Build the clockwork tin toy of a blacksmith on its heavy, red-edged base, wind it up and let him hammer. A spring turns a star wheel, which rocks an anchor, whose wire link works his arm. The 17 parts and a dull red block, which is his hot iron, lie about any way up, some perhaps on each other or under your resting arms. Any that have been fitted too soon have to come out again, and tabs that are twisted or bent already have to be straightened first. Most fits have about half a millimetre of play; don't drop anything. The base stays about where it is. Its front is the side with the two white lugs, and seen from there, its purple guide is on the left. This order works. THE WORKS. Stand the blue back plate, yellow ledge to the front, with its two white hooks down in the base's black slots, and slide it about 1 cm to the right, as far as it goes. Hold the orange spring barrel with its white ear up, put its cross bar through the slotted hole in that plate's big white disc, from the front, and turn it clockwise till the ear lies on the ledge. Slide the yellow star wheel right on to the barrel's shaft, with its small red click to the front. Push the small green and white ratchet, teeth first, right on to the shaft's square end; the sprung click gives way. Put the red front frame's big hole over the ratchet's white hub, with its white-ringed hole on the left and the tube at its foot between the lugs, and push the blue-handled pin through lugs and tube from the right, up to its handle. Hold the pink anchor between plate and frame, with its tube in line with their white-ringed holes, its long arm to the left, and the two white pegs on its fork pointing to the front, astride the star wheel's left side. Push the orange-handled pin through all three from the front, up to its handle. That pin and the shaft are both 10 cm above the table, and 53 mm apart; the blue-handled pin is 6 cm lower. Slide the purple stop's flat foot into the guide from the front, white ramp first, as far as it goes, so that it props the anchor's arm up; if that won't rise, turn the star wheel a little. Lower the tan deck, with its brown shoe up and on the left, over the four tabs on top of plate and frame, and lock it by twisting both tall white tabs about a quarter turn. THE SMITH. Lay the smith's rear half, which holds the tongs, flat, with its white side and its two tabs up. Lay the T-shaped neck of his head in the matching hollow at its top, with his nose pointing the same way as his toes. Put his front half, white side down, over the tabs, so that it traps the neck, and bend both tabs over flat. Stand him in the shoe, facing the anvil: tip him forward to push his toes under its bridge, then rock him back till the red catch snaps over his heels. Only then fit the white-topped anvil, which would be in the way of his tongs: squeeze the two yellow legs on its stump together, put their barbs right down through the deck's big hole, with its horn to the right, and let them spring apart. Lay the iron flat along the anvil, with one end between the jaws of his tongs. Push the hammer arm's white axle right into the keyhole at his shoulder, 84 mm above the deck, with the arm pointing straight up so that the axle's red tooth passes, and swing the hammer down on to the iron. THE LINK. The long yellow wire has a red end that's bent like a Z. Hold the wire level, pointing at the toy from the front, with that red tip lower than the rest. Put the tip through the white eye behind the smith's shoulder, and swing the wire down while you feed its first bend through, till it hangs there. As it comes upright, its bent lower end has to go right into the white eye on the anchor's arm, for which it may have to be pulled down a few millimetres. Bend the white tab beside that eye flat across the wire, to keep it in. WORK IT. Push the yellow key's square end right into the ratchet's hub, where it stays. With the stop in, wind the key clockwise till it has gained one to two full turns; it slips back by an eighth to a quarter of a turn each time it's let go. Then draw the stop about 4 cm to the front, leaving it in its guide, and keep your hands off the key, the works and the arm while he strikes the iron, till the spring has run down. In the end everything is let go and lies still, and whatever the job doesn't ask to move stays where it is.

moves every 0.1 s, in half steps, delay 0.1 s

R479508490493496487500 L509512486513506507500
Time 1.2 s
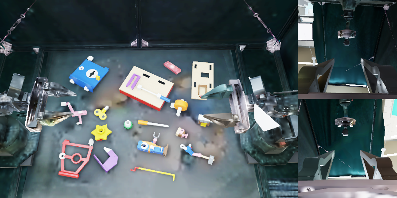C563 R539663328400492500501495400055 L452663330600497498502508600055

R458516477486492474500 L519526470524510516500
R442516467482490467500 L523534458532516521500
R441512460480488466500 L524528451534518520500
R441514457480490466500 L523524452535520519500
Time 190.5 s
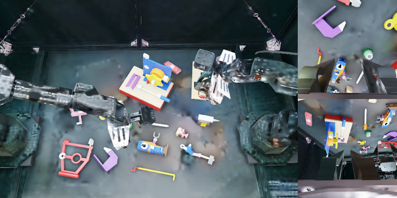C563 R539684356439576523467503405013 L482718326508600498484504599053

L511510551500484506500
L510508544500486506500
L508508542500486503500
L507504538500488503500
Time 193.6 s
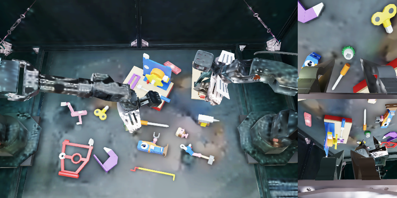C563 R539685355440577523468503405013 L486729344501600499467502594053

L492534497499504504500
L492538497497502506500
L490538496499502507500
L489536497499502507500
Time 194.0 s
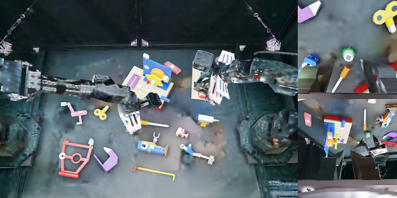C563 R539685355440577523468503405013 L486732344501600499467502595053

L489528497
L489522497
L490520499
L492520497
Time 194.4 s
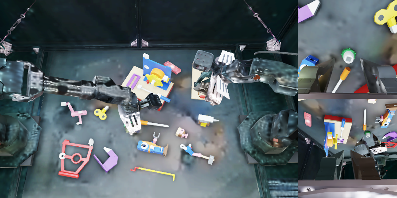C563 R539685355440577523468503405013 L486734344501600499468501595053

L492516497
L494510497
hold
hold
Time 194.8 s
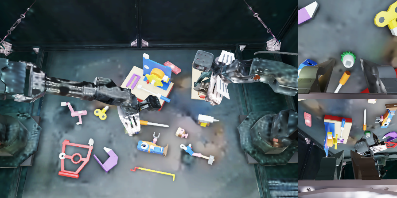C563 R539685355440577523468503405013 L485736343499600498468501595053

hold
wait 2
L500500500500500500460
L500498500500500500460
L500498500500500500460
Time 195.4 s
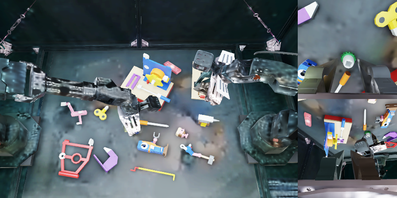C563 R539685355440577523468503405013 L485736343499600498468501595032

L500498500501500499477
L500500500500500500478
L500500500500500500478
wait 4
L500470500
L500440500
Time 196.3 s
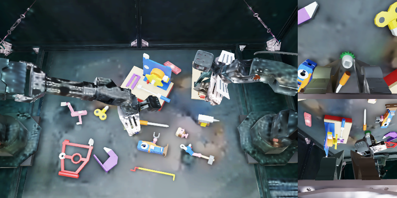C563 R539685355440577523468503405013 L485736343498600498468501595023

L507422476499496487490
L522414451497492472490
L520434427495488463490
L515452412492488460490
